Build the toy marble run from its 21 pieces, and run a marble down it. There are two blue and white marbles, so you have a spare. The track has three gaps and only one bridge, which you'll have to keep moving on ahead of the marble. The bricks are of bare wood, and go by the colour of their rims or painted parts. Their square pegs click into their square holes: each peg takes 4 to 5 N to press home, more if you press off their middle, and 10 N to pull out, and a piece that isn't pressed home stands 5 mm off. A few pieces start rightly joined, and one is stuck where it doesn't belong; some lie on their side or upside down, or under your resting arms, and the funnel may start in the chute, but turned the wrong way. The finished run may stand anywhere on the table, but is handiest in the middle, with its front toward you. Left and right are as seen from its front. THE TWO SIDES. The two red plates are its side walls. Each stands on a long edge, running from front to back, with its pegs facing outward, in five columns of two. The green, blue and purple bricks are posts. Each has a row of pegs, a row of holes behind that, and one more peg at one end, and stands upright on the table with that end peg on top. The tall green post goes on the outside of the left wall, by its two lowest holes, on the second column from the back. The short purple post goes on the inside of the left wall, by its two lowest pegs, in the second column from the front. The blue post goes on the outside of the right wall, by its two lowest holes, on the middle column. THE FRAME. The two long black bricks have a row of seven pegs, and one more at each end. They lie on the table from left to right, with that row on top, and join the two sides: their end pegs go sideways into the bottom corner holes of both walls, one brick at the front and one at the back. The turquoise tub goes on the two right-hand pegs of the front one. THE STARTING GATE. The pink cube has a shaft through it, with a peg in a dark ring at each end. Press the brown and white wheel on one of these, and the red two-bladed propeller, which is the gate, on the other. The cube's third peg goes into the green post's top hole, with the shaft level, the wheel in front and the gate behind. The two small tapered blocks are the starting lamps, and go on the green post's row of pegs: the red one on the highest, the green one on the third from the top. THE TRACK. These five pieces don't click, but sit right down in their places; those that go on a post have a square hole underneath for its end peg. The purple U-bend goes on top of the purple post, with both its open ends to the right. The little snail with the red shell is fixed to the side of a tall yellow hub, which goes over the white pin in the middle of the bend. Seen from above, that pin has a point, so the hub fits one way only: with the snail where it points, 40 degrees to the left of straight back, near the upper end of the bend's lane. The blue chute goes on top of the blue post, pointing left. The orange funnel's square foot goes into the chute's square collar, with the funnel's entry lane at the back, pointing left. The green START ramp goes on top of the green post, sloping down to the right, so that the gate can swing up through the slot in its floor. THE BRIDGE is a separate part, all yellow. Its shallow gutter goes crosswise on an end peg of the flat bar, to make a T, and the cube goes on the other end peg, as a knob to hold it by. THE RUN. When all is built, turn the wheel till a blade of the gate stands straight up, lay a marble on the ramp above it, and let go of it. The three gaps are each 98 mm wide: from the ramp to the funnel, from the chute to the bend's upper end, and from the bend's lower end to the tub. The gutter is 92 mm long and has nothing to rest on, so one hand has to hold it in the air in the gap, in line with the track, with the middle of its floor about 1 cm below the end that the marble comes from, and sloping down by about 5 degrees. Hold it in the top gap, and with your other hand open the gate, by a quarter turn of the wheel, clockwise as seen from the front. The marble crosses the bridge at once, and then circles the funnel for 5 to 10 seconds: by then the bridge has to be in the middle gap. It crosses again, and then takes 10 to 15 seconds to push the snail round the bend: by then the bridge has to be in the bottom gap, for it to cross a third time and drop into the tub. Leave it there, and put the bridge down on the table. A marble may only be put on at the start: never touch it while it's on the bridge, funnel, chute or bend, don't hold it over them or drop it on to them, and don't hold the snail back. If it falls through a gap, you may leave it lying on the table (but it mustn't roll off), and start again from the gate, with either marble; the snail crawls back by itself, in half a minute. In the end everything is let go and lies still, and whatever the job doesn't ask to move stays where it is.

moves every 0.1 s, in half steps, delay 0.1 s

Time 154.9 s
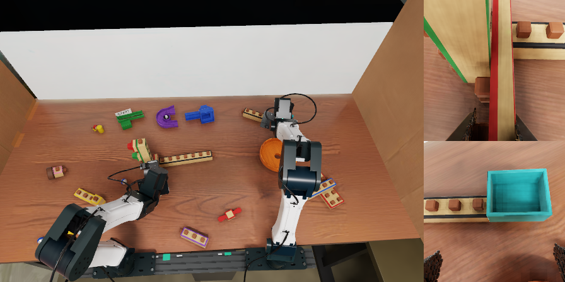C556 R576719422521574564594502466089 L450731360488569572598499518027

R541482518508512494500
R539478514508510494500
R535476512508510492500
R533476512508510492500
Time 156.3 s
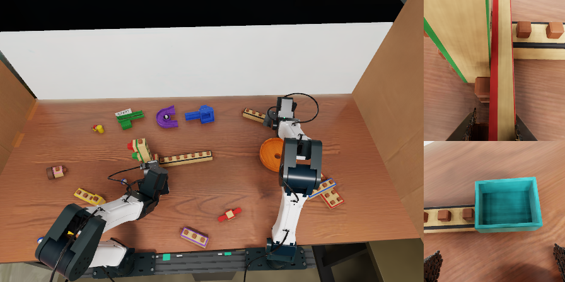C556 R579719424525573564593502462089 L450731360488569572598499518027

R508490504
R504492502
R502494502
R500496502
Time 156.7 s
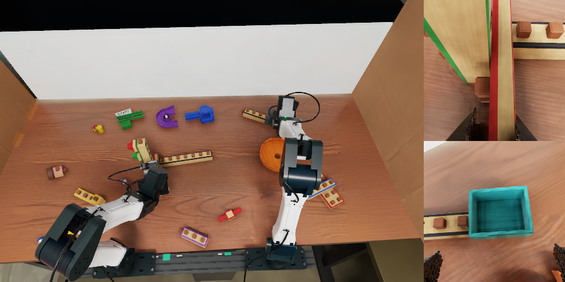C556 R581718425527572564592501461089 L450731360488569572598499518027

R500496502
R500496502
R500494502
R500496502
R500496502
R500496502
R498496502
R498496502
R502500508
R503506512
R509518521
R515530525
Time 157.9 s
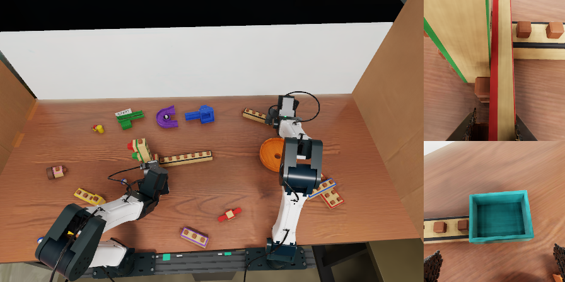C556 R581718426527571565592501460089 L450731360488569572598499518027

R520538531
R522540533
R518534531
R514528527
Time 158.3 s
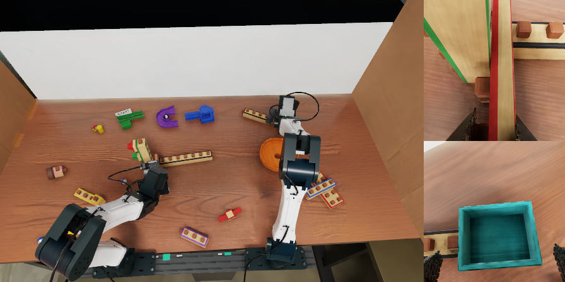C556 R585724431529571564591501459089 L450731360488569572598499518027

R509518521
R507514518502496500500
R501510512
R500510508
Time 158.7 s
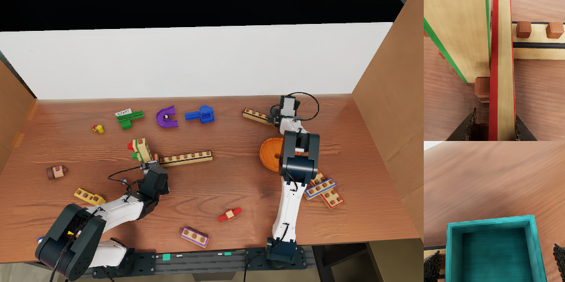C556 R587727434529571564591501458089 L450731360488569572598499518027

R498506504
R498504504
R498504502
R498504502
R498504502
R496504502
R498504502
R498504502
R498504502
R498504502
R498504502
R496504502
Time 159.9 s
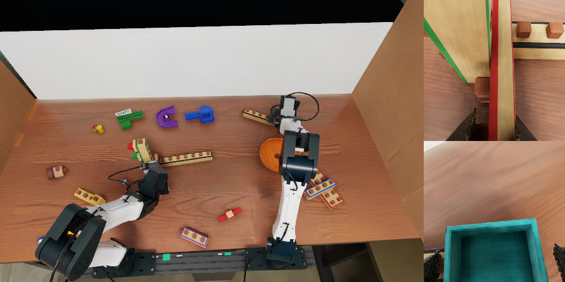C556 R587728435529570565591501458089 L450731360488569572598499518027

R496504500
R496504500
hold
R498502500498500500460
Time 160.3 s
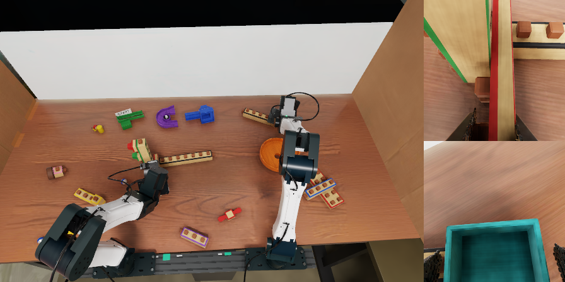C556 R587728435528571565591501459089 L450731360488569572598499518027

R498502500498500500460
R498502500498500500460
R498502498498500500460
R498502498498500500460
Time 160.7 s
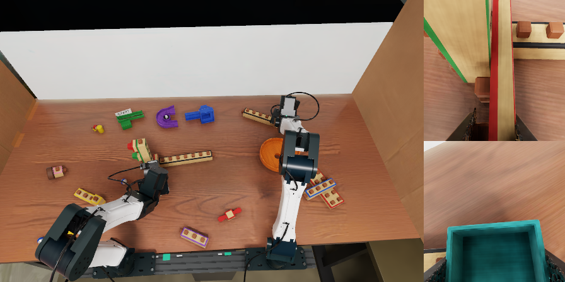C556 R587728435528571565591501460063 L450731360488569572598499518027

R498502498498500500460
hold
hold
hold
hold
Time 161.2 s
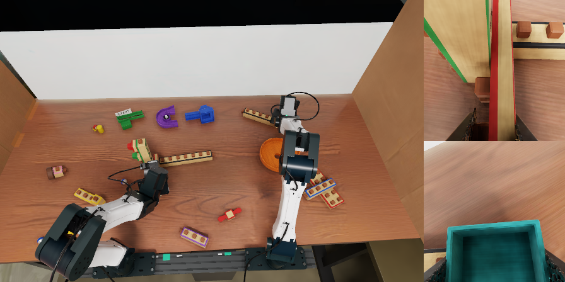C556 R587728435528571565591501460063 L450731360488569572598499518027

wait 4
R500492498
R500484498
R500470500
R500456500
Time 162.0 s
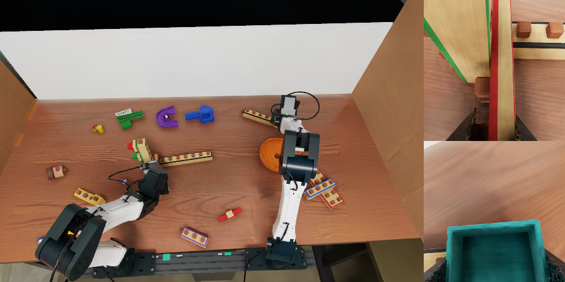C556 R587728435528572564591501459063 L450731360488569572598499518027

R492434500
R484412497508498498490
R457396485510494499490
R431380478514490497490
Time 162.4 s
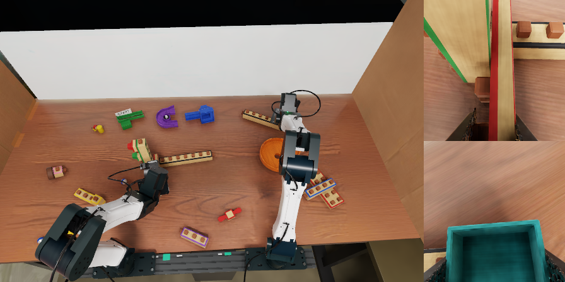C556 R586727433527576559591499459063 L450731360488569572598499518027

R415380473518488497490
R406400463516488499490
R424432458510492501490
R435452450506494500490
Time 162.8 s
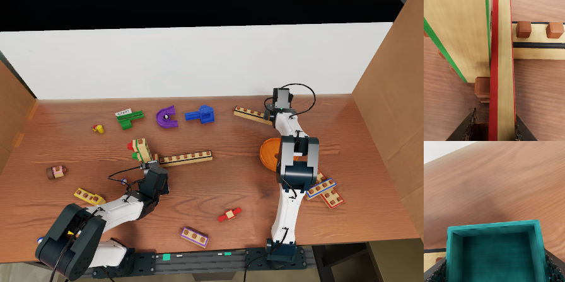C556 R574714429523573564594500466063 L450731360488569572598499518027

R437456444506496500490
R441452449508498500490
R437444446510496503490
R439446440512496503490
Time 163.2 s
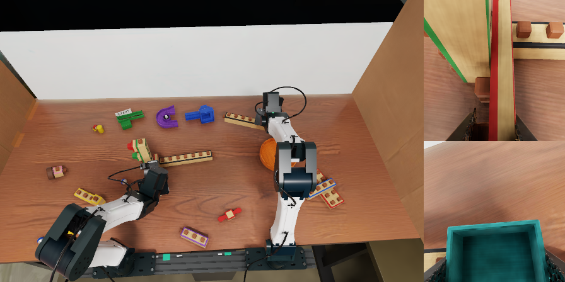C556 R564713422520575563596498472063 L450731360488569572598499518027

R445452441510498503490
R445456439510498503490
R446460435510496505490
R452464435510498505490
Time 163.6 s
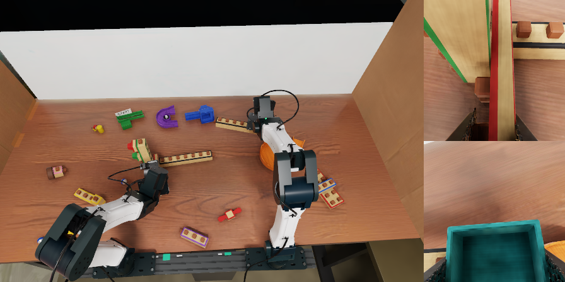C556 R554709413517574565597498477063 L450731360488569572598499518027

R452466433510496505490
R452470427510496503490
R458472431508496502490
R458476429508496504490
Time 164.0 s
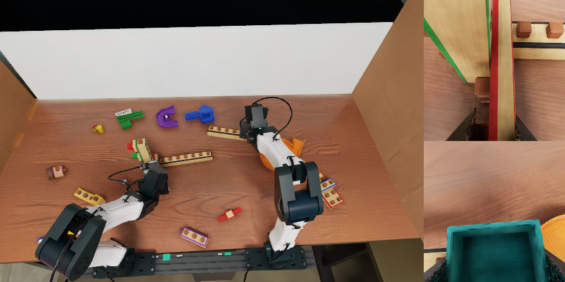C556 R546708403513574566598498483063 L450731360488569572598499518027

R458482427508496504490
R462488430508496504490
R458496433508494504490
R454504435508494504490
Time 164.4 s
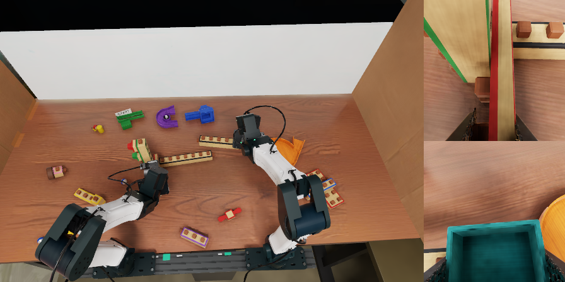C556 R538707392509574566599498489063 L450731360488569572598499518027

R455506441508494504490
R453508445510492505490
R453510445510492505490
R457510447510492505490
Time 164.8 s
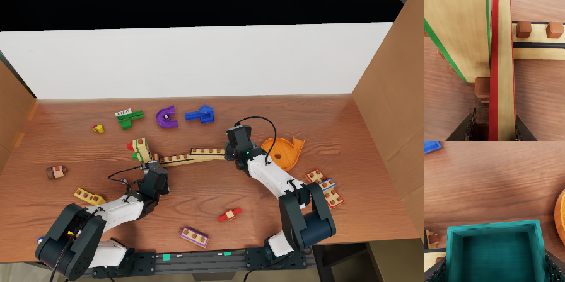C556 R530711383503575567600498497063 L450731360488569572598499518027

R457514445508492506490
R457516441510492507490
R461514446508492506490
R465518442508492506490
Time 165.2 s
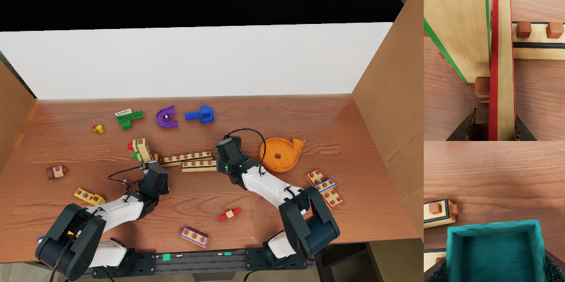C556 R521717374497574567600498507063 L450731360488569572598499518027

R469516444510492507490
R473516444508492506490
R476514457508496506490
R480510467508500506490
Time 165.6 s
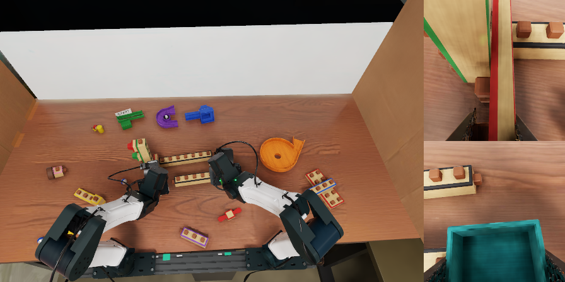C556 R514722366491574567599498516063 L450731360488569572598499518027

R484508473508502506490
R489508477506504506490
R497506484506506504490
R497508490504506504490
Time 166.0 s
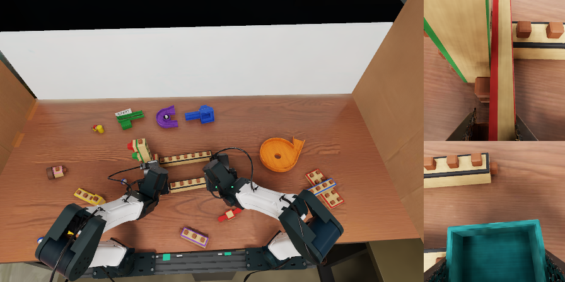C556 R510723362488573567598499519063 L450731360488569572598499518027

R496512492504506504490
R494514492504506504490
R495514490504506502490
R495514490502506502490
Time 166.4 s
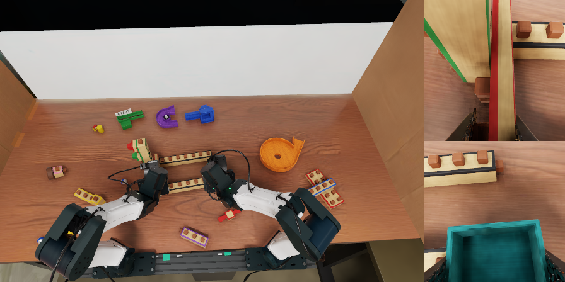C556 R508724362487572568598500519063 L450731360488569572598499518027

R498512492502506502490
R500504494504506504490
R502498496506506506490
R502498496506506504490
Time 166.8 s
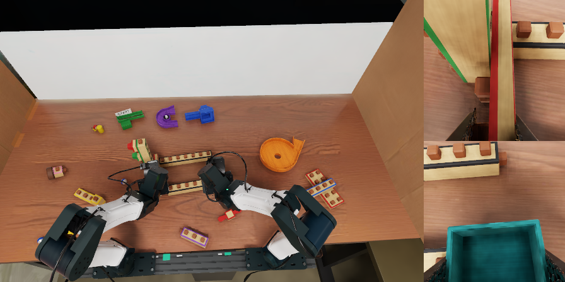C556 R507726361488573567598499519063 L450731360488569572598499518027

R504500496504506504490
R506500494504506504490
R506500494504506504490
R506500494504504504490
R506500494504504502490
R506500494504504502490
R506500494504504502490
R506500494504504502490
R506500494504504502490
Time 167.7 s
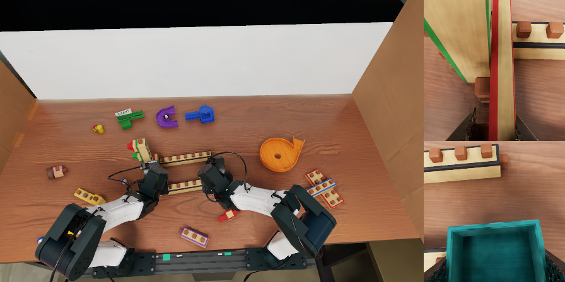C556 R507726361488573568598499518063 L450731360488569572598499518027

R506498496504504504490
R504496498504504504490
R502494498
R502492498
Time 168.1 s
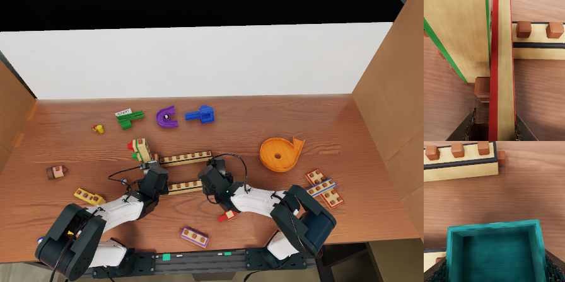C556 R508727360488572568599500517063 L450731360488569572598499518027

R502492500
R502492500
R502492500
R496496500
R492498502
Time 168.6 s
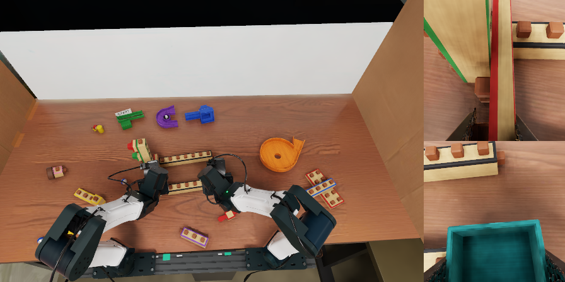C556 R508727360489572568599500517063 L450731360488569572598499518027

R488502501502498502490
R486506503
R490508501
R492508500
